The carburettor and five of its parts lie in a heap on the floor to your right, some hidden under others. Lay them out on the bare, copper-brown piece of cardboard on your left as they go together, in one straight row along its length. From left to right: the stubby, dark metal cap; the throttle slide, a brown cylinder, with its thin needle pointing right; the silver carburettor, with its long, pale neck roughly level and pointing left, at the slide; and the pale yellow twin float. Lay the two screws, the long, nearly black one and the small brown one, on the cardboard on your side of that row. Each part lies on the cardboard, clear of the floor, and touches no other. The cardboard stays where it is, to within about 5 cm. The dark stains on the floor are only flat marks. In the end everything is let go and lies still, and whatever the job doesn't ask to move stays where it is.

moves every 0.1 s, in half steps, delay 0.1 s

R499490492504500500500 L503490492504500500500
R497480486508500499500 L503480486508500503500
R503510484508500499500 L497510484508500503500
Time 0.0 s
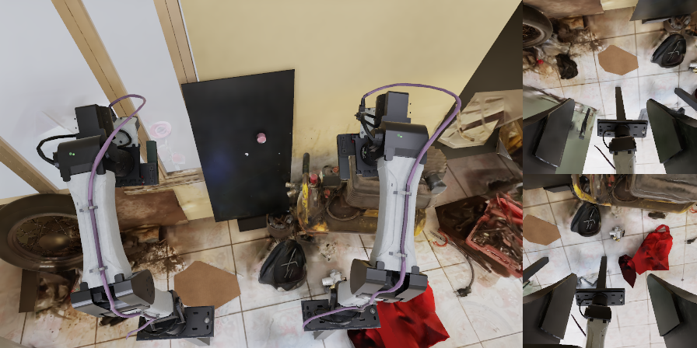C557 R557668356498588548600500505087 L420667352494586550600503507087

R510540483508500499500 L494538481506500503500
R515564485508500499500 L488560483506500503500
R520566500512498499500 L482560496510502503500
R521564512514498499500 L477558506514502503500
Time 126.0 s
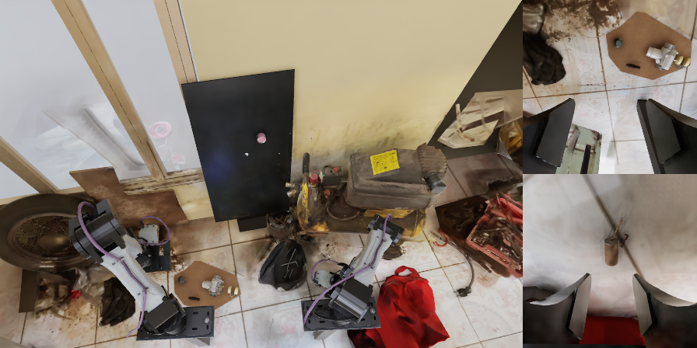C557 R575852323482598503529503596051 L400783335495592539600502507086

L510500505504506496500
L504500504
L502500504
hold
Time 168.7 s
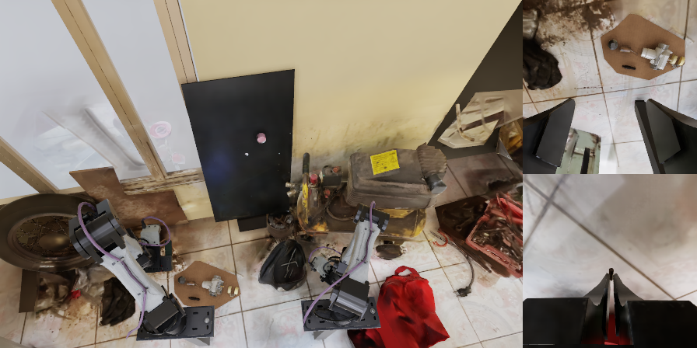C557 R569847329484598508557503582004 L401783336498591541600500505086

R516484540508500497497
R489450533508494499497
R458418520508488501497
R427424505506486505497
R415448504508488505497
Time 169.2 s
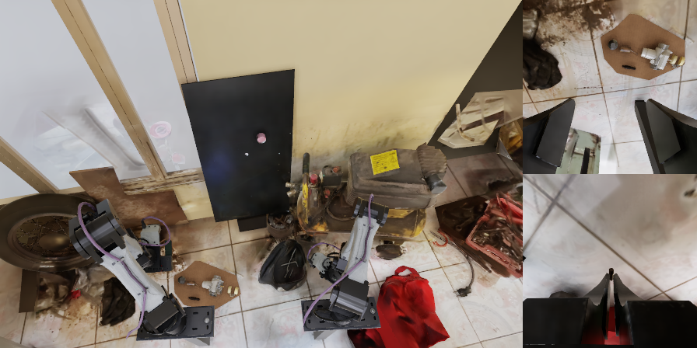C557 R566838331484598509553501585004 L401783336498591541600500505086

R419472511510494505497
R445482513510500503497
R442488519510502503497
R434494522512502503497
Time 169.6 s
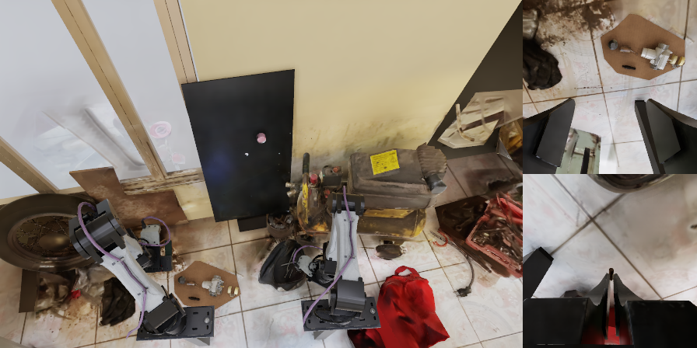C557 R552832328480598507545502589004 L401783336498591541600500505086

R418496517510500505497
R433498510508502505497
R435498504506506505497
R430500500504506504497
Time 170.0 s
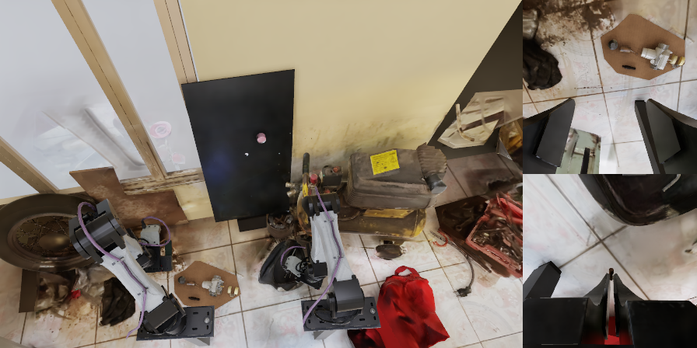C557 R540832329478597508540501592004 L401783336498591541600500505086

R418500497504502504497
R432502498
R436500502506506503497
R431500508508508503497
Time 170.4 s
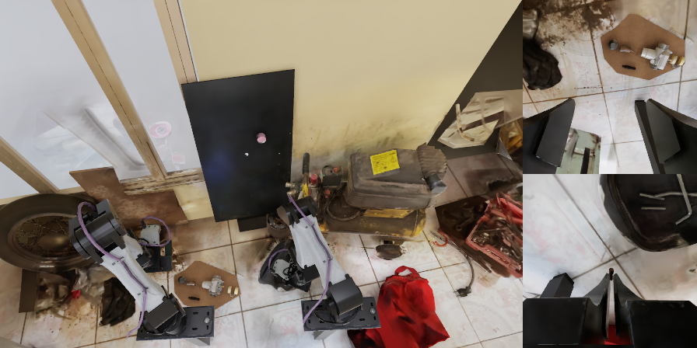C557 R529831325475597505535504594004 L401783336498591541600500505086

R419500513510504503497
R428500520510504503497
R423500529512506505497
R419500527512506505497
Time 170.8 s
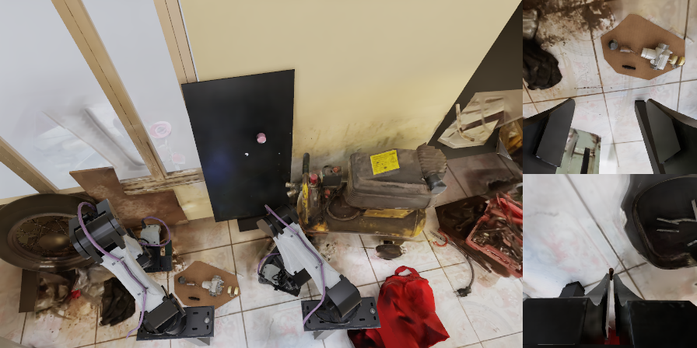C557 R519831322473596504530505595004 L401783336498591541600500505086

R410500520510504505497
R426500515508502503497
R428498514506504501497
R427500511504504500497
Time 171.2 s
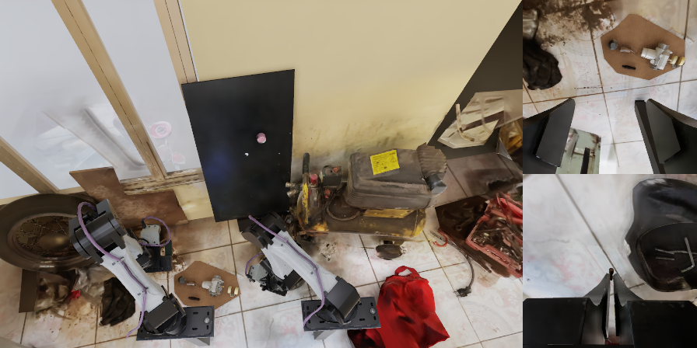C557 R505831322468595506527503596004 L401783336498591541600500505086

R415500508504502500497
R431500508
R431498508506502501497
R429498506504502498497
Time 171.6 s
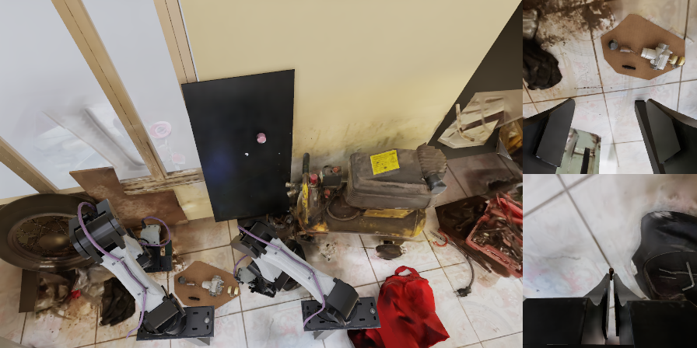C557 R495831321466594504523504597004 L401783336498591541600500505086

R415498504506500499497
R427496509506498501497
R425492511506500501497
R425494509506500501497
